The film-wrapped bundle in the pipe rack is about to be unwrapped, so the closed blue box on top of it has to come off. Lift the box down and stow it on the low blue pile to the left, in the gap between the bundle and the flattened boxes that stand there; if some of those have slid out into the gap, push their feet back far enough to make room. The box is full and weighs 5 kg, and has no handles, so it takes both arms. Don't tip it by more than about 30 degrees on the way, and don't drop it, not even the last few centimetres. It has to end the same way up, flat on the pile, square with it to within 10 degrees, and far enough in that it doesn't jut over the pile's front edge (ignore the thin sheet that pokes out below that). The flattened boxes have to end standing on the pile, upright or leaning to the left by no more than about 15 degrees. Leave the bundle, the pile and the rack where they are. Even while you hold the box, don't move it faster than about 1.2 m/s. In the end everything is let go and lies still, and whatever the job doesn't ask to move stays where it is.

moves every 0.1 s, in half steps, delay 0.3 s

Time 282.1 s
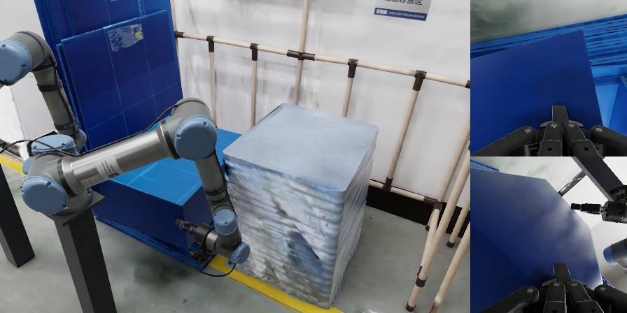C532 R446756537423511563447434447000 L350762586542577547426500567000

R511492520 L514488523
R510492518505502496500 L512488519499494498500
R511492520 L513488521
R511492520505502496500 L515488520499494498500
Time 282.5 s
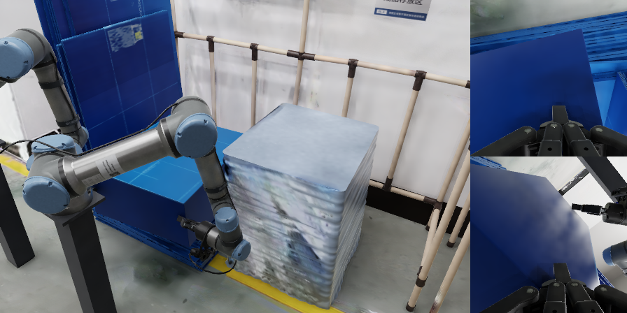C532 R448755540423511563446436446000 L351761589540578548424500565000

R511492520 L516488522
R510492518505502496500 L515488520500494500500
R510492518 L513488521
R511492520504500494500 L513488521500494500500
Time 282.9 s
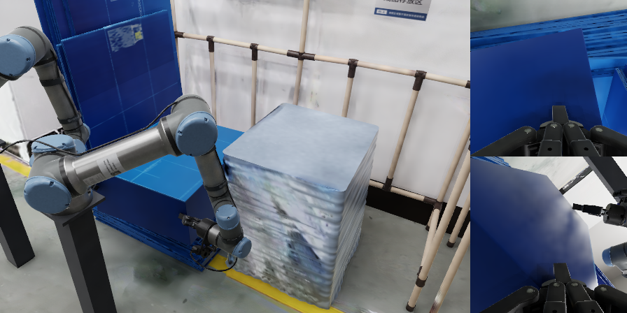C532 R449754543424510564445438445000 L352759592539578549422500563000

R511492520 L514486523501494497500
R510492518504502494500 L513488521499494498500
R510492518 L513488521499494498500
R511492520505502496500 L513488521
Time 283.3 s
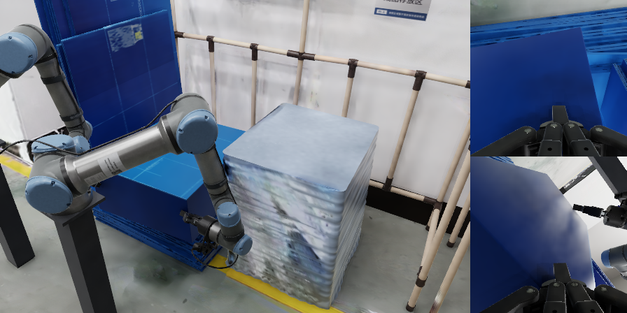C532 R450753546424510564444440443000 L354758596537578550420499560000

R511492520 L515488520502494499500
R511492520505502496500 L515488520
R508492518 L516488522500494500500
R508492518505502496500 L512488524
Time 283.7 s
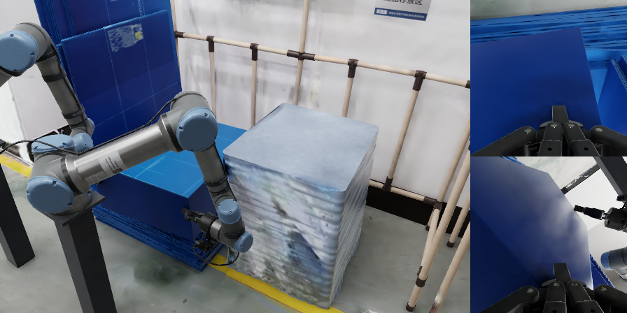C532 R451752549425510565442442442000 L355757599536579551418500558000

R509492520 L514486523499494498500
R510492518505500496500 L513488521
R511492520 L513488521499494498500
R511492520505502496500 L514488523499494498500
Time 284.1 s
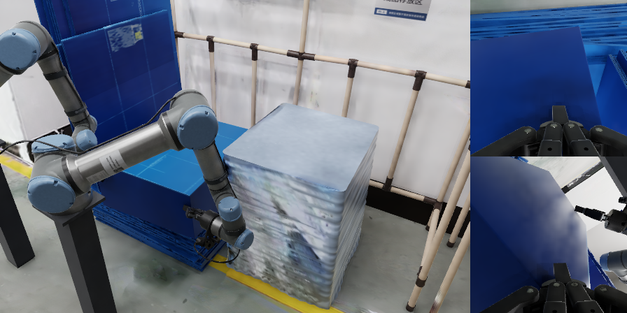C532 R452751552425510566441444441000 L356755602534579551417499556000

R511492520 L516486522500494500500
R510492518505502496500 L515488520500494500500
R511492520 L514486523
R511492520504502494500 L514486523501494497500
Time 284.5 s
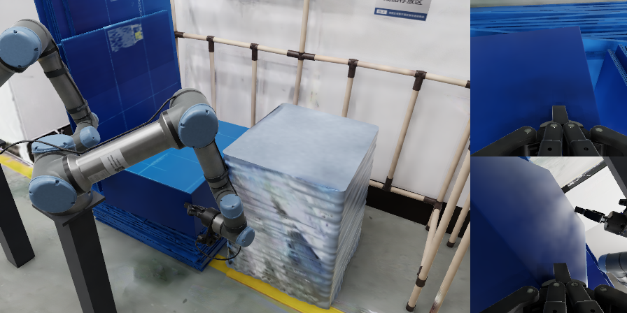C532 R453750555426509566440446440000 L358754606532579552415500553000

R511492520 L514486523
R510492518503502495500 L513488521499494498500
R510492518503502497500 L514488523
R511490520505502496500 L516488522499494498500
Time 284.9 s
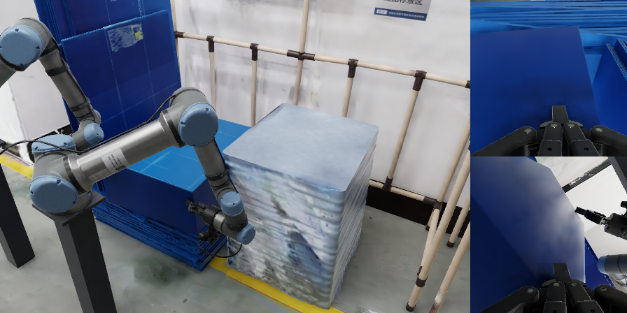C532 R454749558426509567439449440000 L359753609530579553414499551000

R511490522505502496500 L516486522
R511492520 L513486521501494497500
R511492520503500497500 L513488521500494500500
R511492520505502496500 L514488523500494500500
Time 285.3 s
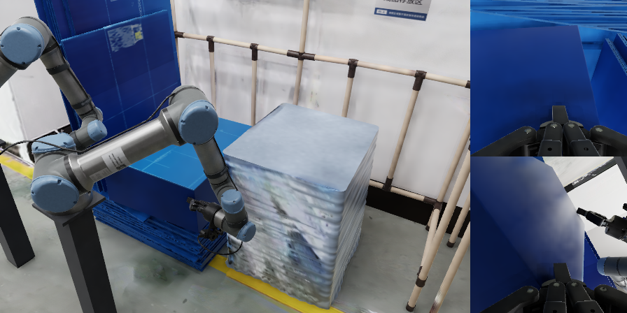C532 R455748561427509568438451439000 L361751612529580553412500548000

R511490520505502496500 L514488525500494500500
R510492518 L511490522
R510492518503500497500 L513488521499494498500
R511492520504502494500 L513486521
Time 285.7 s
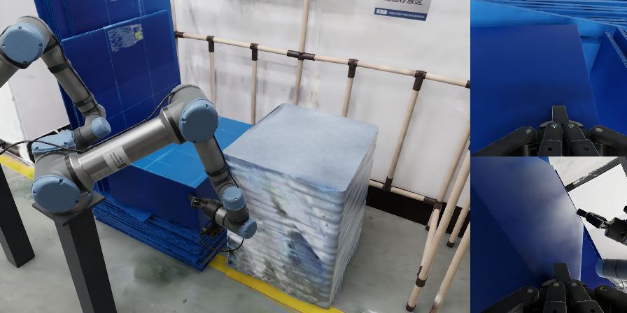C532 R456747564427509568437453438000 L362750616527580554411499545000

R511492520504502494500 L514486523499494498500
R511492520 L513486521
R509492520503500497500 L514488523499494498500
R511490520505502496500 L514486523501494497500
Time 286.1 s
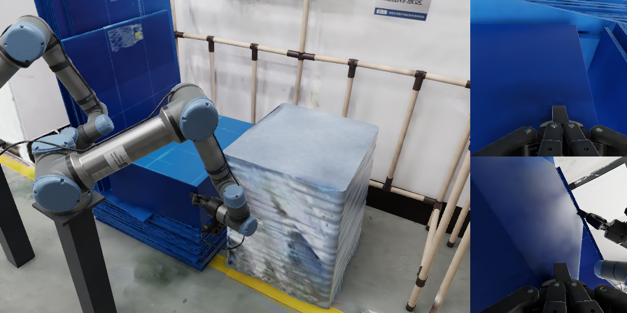C532 R458746567428509569436456438000 L363749619525581554410499543000

R511490520505502496500 L514486525501494497500
R510490518505502496500 L513488521502494499500
R511492520 L513488521
R510492518503502497500 L513488521500494500500
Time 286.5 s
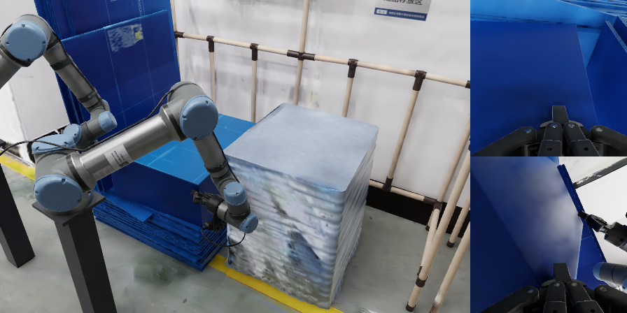C532 R459745570428508569435458437000 L365747622523581554408500540000

R510492518503502497500 L511490520
R509492516 L510490518
R507492515 L509492516499496498500
R506494511501500497500 L508492512
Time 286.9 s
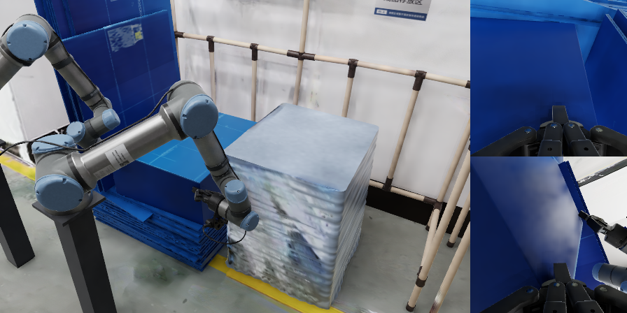C532 R460744572429508570434460437000 L366746625521581555407499538000

R507494510 L508490512
R507496508503502497500 L507492510
R507494510 L509492514
R506494511 L509492514502496499500
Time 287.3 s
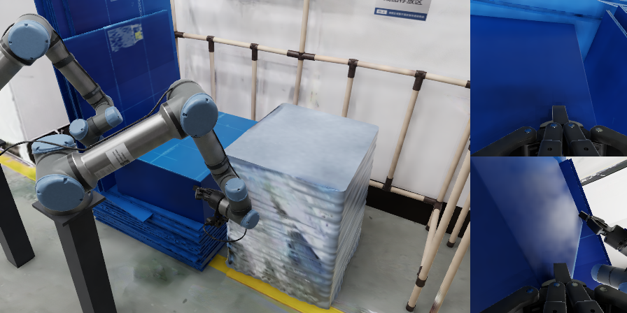C532 R460743574429508570433462436000 L367745627520581555407499536000

R506494511501500497500 L508492512
R505494509 L508492512
R507496508 L507494508
R507496508 L507494508
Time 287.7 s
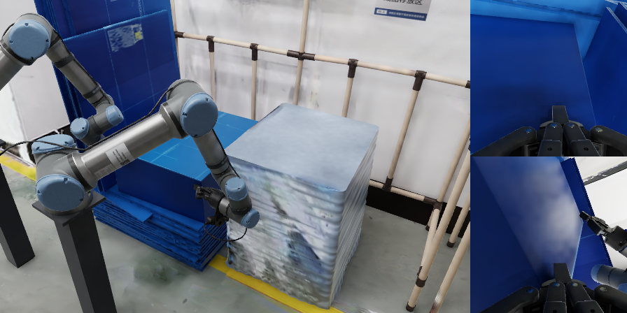C532 R461743576429508570432463436000 L367744629520581555406499535000

R507496508501502497500 L507494508499498498500
R504496507 L507494508
R504496507 L507492510
R504496507 L507492508
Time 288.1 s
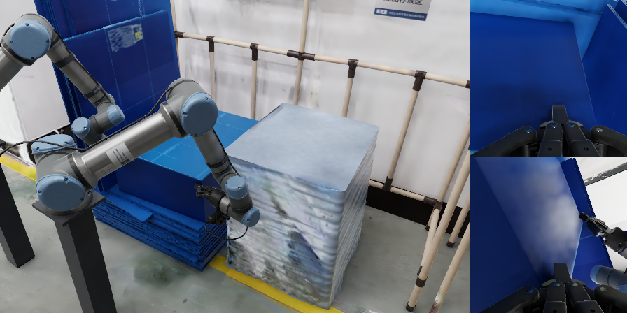C532 R461743577429508570432464436000 L368744630519581555406499534000

R504496507502500499500 L507492508
R506494506 L509492508
R506496506 L509492508501498497500
R504498507501502497500 L507492508
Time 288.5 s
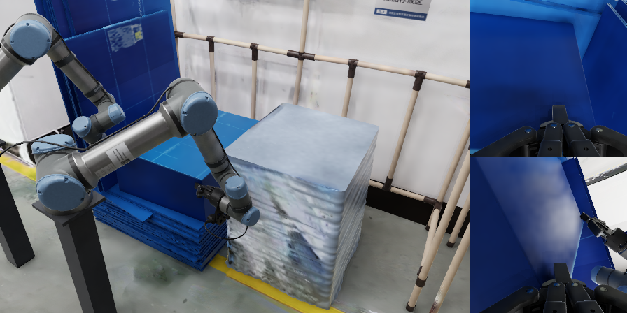C532 R461742577430508571432464436000 L368744630519582555406499534000

R504498507 L507492508
R504496507 L507494508500498500500
R504496505 L507492508
R504496505 L507494508
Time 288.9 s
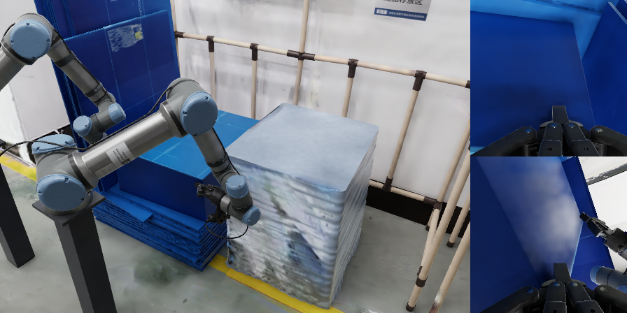C532 R462742578430508571431465436000 L368743631519581555406499533000

R503496503 L506496506
R503496503 L506496504
R503496503 L506496504
R503498503 L506496504
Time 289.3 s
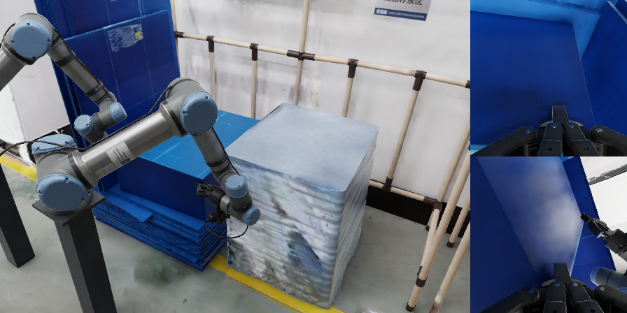C532 R462742578430508571431465436000 L369743632518582555405499532000

R503498503 L506496504
R503498503 L506496504
R503498503 L504496505
R501492496 L501492497
R498486488 L498486492
R495474470 L488474476
R490466455 L480466464
R482450432 L468450441
R475440418 L460440429
R473432404502500499540 L454432416501500497540
R472430402502500499540 L452432417501500497540
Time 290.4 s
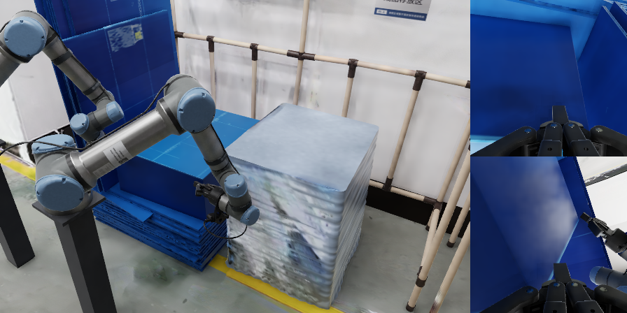C532 R461737573430508571431466436000 L366739627518582555405499532000

R472428400502500499540 L451430415500500500540
R472428400500500500540 L452428417500500500540
R482454437500500500540 L470452447500500500540
R493480473500500500540 L488478476501500497540
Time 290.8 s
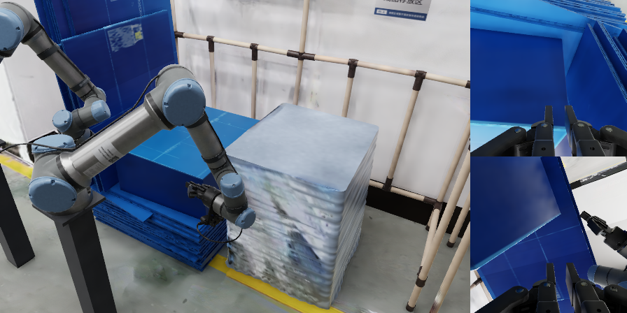C532 R456725556430508571431466436020 L357727612519581555405500532020

R500498500500500500534 L500498500500500500536
R500500500500500500521 L503498501500500500524
R500500500500500500508 L500498500500500500512
hold
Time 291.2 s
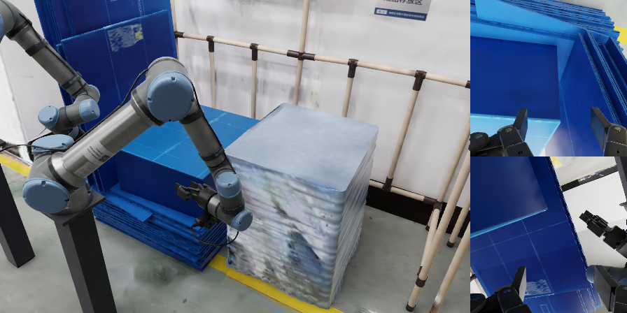C532 R453718546430508571431466436073 L352720604519581555405500532069

hold
hold
hold
hold
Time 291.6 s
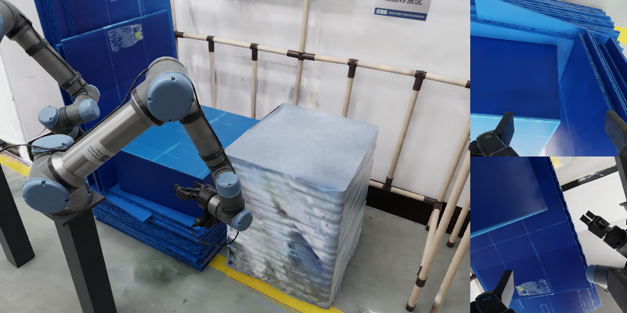C532 R453718546430508571431466436087 L352720604519581555405500532087

hold
hold
hold
hold
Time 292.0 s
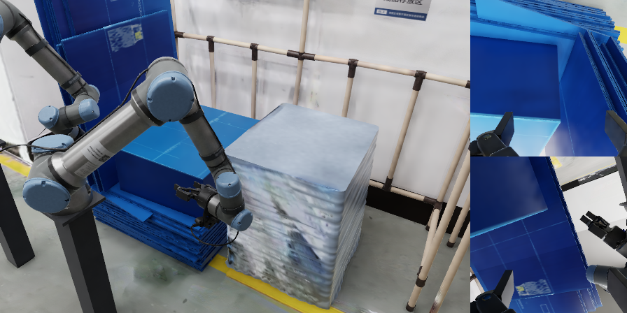C532 R453718546430508571431466436087 L352720604519581555405500532087

hold
hold
hold
hold
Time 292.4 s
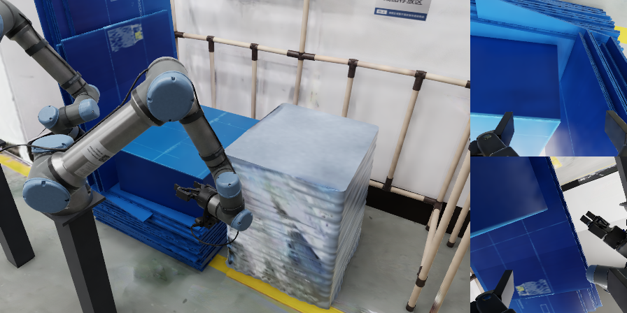C532 R453718546430508571431466436087 L352720604519581555405500532087

hold
hold
hold
hold
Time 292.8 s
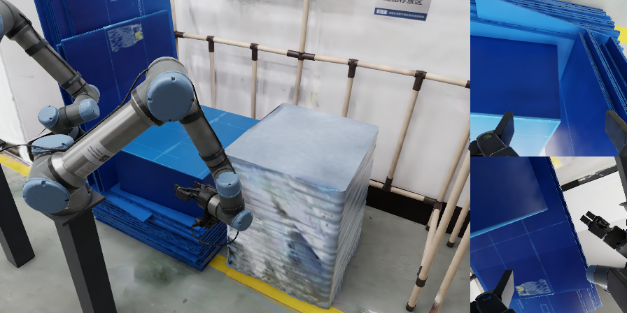C532 R453718546430508571431466436087 L352720604519581555405500532087

done
